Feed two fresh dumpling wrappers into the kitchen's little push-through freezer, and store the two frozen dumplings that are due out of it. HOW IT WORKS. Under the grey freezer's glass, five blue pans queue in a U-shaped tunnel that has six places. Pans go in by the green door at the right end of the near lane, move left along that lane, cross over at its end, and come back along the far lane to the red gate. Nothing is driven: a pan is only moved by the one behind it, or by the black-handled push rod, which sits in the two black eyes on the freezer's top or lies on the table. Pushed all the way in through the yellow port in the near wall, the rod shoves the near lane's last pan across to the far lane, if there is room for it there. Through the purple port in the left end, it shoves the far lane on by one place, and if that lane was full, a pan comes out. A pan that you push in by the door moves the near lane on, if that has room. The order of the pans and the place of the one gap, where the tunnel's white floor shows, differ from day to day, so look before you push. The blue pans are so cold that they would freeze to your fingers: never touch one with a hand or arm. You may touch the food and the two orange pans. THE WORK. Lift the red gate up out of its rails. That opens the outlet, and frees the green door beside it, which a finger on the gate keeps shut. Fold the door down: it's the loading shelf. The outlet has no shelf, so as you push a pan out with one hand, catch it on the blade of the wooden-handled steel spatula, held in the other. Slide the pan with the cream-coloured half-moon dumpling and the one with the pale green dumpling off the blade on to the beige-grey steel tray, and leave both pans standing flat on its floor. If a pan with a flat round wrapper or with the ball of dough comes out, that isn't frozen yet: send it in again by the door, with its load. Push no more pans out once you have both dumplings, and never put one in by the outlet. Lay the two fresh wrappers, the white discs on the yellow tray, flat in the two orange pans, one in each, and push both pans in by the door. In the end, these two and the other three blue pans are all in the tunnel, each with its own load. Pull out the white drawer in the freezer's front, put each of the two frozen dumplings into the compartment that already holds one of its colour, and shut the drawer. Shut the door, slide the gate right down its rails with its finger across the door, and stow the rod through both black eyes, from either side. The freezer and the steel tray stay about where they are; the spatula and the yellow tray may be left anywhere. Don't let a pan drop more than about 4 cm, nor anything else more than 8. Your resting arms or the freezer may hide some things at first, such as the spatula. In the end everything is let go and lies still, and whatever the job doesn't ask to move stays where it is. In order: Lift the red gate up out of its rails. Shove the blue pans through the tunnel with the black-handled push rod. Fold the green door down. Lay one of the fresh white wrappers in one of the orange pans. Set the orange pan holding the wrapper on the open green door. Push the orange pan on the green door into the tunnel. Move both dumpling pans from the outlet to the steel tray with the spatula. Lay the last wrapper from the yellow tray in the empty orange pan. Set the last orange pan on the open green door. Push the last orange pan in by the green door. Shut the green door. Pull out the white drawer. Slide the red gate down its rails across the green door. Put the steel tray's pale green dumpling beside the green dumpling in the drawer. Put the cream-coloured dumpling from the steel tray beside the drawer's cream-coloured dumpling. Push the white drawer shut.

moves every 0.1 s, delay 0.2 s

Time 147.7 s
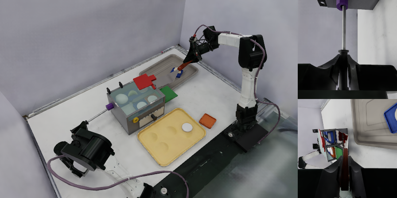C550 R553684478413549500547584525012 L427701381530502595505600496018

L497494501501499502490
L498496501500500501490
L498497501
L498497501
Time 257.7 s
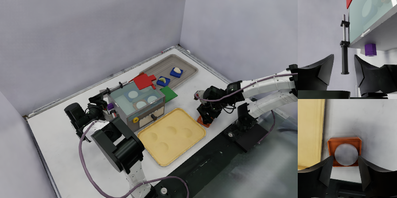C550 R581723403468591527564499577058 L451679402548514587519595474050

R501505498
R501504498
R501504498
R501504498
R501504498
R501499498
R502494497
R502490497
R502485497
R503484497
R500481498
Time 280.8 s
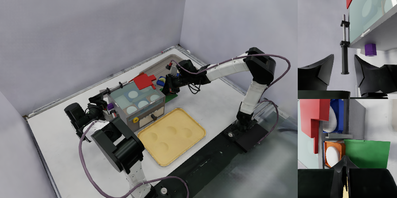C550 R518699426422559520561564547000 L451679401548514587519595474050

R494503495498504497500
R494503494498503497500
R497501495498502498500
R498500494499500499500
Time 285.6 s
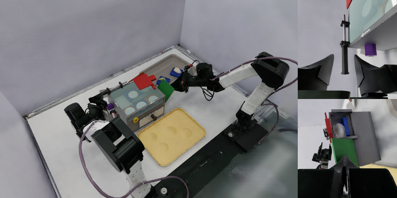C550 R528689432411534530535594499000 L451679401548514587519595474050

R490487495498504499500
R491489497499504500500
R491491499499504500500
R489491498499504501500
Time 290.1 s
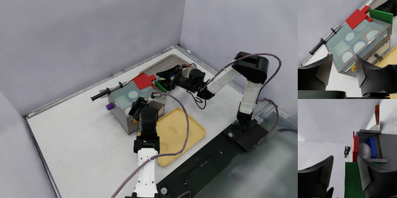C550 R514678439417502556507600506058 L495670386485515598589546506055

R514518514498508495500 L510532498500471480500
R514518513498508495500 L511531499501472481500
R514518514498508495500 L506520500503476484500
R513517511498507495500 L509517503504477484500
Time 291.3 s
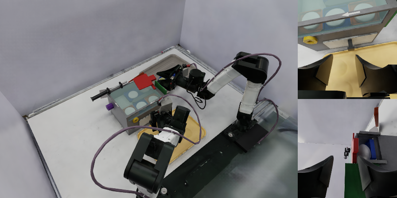C550 R515678440418502558507600506058 L512700387452542577587509549055

R512517509498505495500 L507506504502491494500
R510516508498504495500 L504502503502493497500
R509513508499504496500 L504501503502494498500
R508513507499504496500 L505501504502495498500
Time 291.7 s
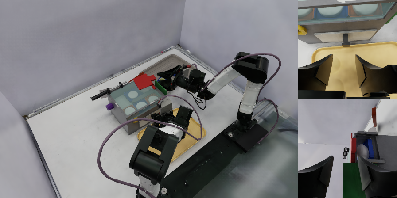C550 R515679440419503558508600506058 L515705388451548573583502555055

R508513507499504496500 L506502504501495498500
R508513507499504496500 L505500504502496499500
R508513507499504496500 L502497504502497500500
R508513506499503496500 L499493504503498502500
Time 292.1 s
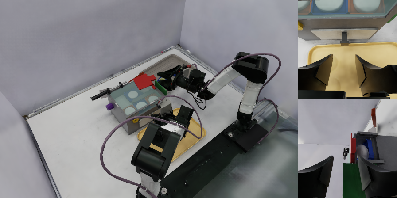C550 R515679440419503559508600506058 L516707388450550571581500558055

R507511506499503496500 L499493504503498502500
R506510506499503497500 L499493504503498502500
R506510505499502497500 L499493504503498502500
R506510505499502497500 L499493504503498502500
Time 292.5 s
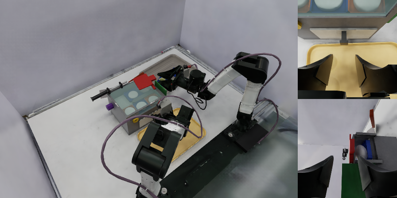C550 R516680441420504560509599505058 L516707388450550570581499559055

R506509505499502497500 L499493504503499502500
R505509504499502497500 L499493504503499502500
R505509504499502497500 L499493504503499502500
R505509504499502497500 L499494504503499502500
R505509504499502497500 L499494503503498502500
R505509504499502497500 L499494503503498502500
R505509504499502497500 L499494503503499502500
R503507503 L499494503503499502500
R502506501 L500494503503499502500
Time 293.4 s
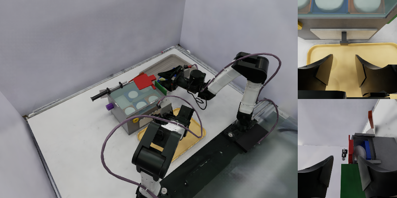C550 R517680441420505560510599505058 L516707388449550570581499559055

R500504500 L500495503502499502500
R500503500 L499495503502499502500
R500503500 L500495503
R500503499 L500495503
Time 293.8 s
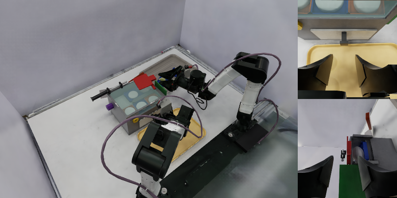C550 R517681442421506561511599504058 L516706389449549571581499559055

R500502499 L500495503
R500503499 L500495503
R500502499 L500495503
R500502499 L500496502
R499502499 L500498501
R499502499
R499502499
R499502499
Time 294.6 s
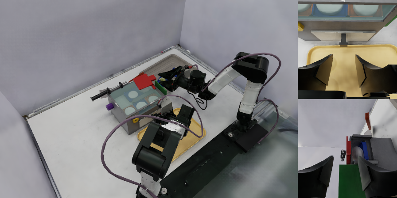C550 R518682442421506561511599504058 L516705389448548571580499560055

R494504503 L497502508501501500500
R489506506499501498500 L495504515
R483507510 L490505523
R479501512 L487505525
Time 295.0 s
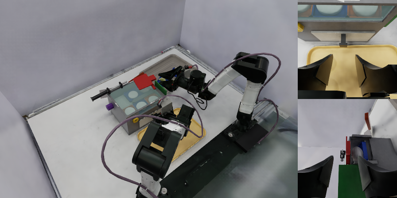C550 R517683442421507562512599504058 L516705390448547571581499559055

R480493510 L489502522501502498500
R481490509 L494501518501503497500
R482490508 L497501514501504497500
R482491508 L497502512500503498500
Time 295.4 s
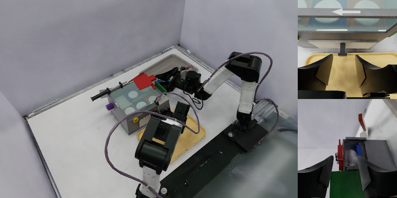C550 R514687445422510562515599502058 L512707395447546571580500560055

R485492506 L498502509500503498500
R487492506 L498501505500501498500
R486490505 L498501501
R486489505 L498501499499500498500
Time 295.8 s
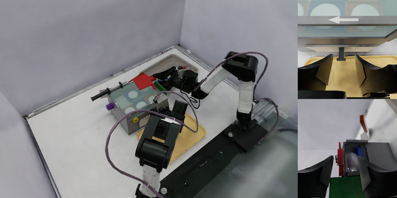C550 R510687446422510562515599502058 L511708397448546572581500559055

R489487503502500503500 L498501499
R493485501502499504500 L498502499
R494486500502499503500 L498501499
R494486500502499503500 L498501499
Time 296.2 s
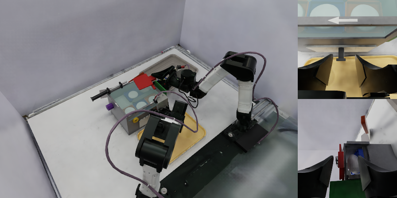C550 R509687447422510562514599502058 L511707398448546572581500559055

R494486500502499503500 L498501499
R494486500502499503500 L498501499
R494486500502499503500 L497502499
R494487500502499503500 L498501499
R495489499502499503500 L498501499
R497493499
R498495499
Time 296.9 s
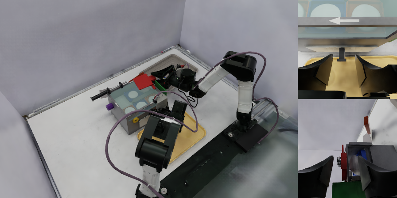C550 R508685448422508563513599503058 L511708397448546571581500559055

R499496499
R499496499
R498495499
R499495499
R498495499
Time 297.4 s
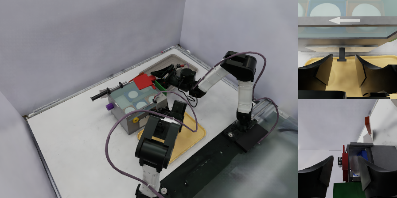C550 R508685448422508563513599503058 L510708397448547571581500559055

R499496499
R499495499
R499495499
R499496499
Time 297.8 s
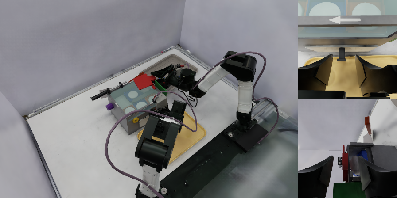C550 R508685448422508563513599503058 L511708397449548571581500559055

R499496499
R499495499
R498496499
R498495499
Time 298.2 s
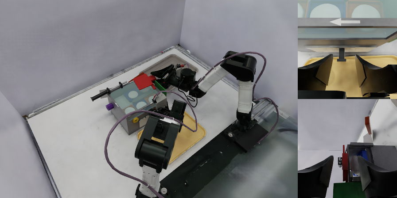C550 R508685448422508563513599503058 L511708398449547572581499559055

R499496499 L500501499500500500460
R499496499 L500501499500500501460
R499495499 L500501499500500500460
R498495499 L503501501501501499481
R499495499 L503501501501501499481
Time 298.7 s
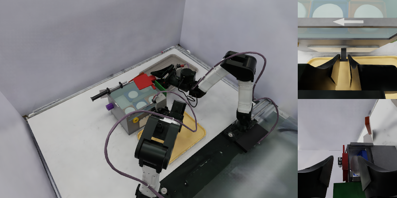C550 R508685448422508563513599503058 L510708397447547571580500560020

R499495499 L503501501501501499481
R499495499 L503501501
R499495499 L503501501
R499495499 L503501501
R499496499 L502501501
R499496499 L503501494500499500490
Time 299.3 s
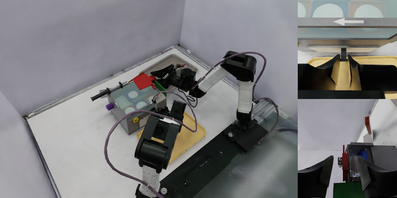C550 R508684448422508563513599503058 L510708397448547571580500560020

R499496500 L505502487
R499496500 L510502479
R499496500 L514502472
R499496499 L516502469
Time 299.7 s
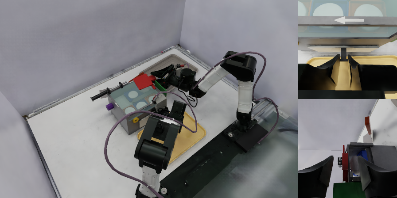C550 R508685448422508563513599503058 L510708396448547571580499559020

R499496499 L517501469
R499496499 L517501469
R499496500 L515500471
R499496500 L511500478
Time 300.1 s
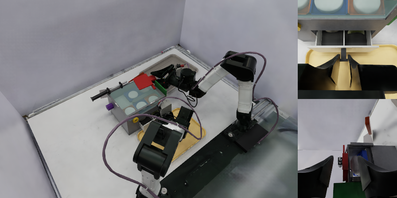C550 R508684448422508563513599504058 L516708389448547572581499559020

R499496500 L509498482
R499497499 L509497485501498501490
R499497499 L509496487
R499497499 L508496489
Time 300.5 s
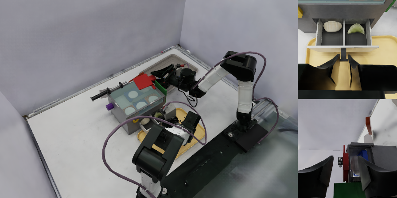C550 R507684448422507563512599504058 L520708383448547572581499559020

R499498499 L505495492
R499498499 L505496493
R499498500 L505497493
L504498494
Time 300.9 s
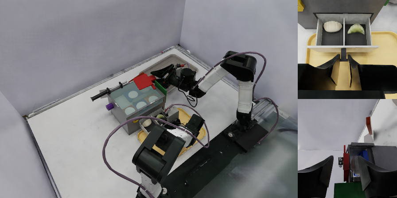C550 R507684448422507563512599504058 L523708380448546572581499559020

R499498499 L503499496500499500490
L503501498499499500490
L502501498
L502501498
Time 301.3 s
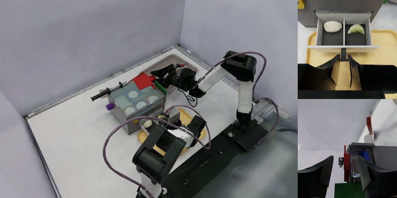C550 R507684448422507563512599504058 L523708379448546572581498559020

L502501498
L502501498
L502501498
L502501498
L502501499
L502501499
L502501499
L502501499
